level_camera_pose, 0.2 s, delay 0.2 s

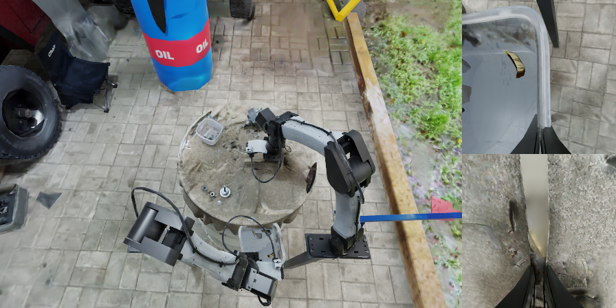R 144 857 447, -7 100 -1, 3 1 100, 11. L 86 905 67, 39 89 22, 8 21 -97, 2. Camera 891, -1 88 48, 100 1 0
R536714362493600499503501600011 L521726267539589522508521403002

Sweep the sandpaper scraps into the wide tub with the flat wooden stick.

R536714345497600499502501600000 L521726267539590522508521403000
